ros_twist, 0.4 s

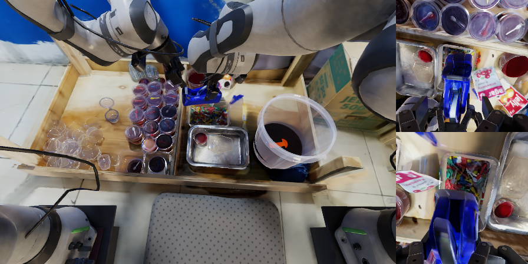R 509 17 173, -2 20 -98, -100 -10 0, 57. L 510 106 260, -1 -39 -92, 99 11 -6, 78. Camera 7 51 830, 45 0 -90, 0 -100 0

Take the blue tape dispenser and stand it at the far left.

right_twist: {linear: {x: 0.000, y: 0.001, z: 0.001}, angular: {x: 0.00, y: 0.00, z: 0.00}}
right_gripper: {position: 0.017}
left_twist: {linear: {x: -0.007, y: -0.038, z: -0.082}, angular: {x: -0.02, y: -0.07, z: -0.01}}
left_gripper: {position: 0.078}
